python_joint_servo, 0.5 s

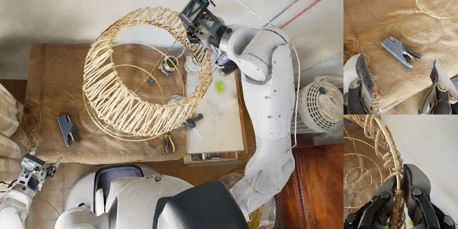R joints -118 89 124 -42 67 -33 62, 551 -40 659, 63 49 -61, 75 -60 30, 3. L joints 158 -70 -131 -129 56 -45 0, 247 345 170, 82 -47 -33, -49 -87 0, 84. Camera 174 215 1265, 18 -31 -93, -7 -95 30
right.servo_j([-2.055, 1.551, 2.159, -0.728, 1.161, -0.579, 1.079])
right.gripper.move(0.003)
left.servo_j([2.751, -1.216, -2.287, -2.248, 0.972, -0.787, -0.005])
left.gripper.move(0.084)

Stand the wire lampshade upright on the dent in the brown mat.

right.servo_j([-2.058, 1.643, 2.191, -0.699, 1.195, -0.496, 1.097])
right.gripper.move(0.000)
left.gripper.move(0.085)
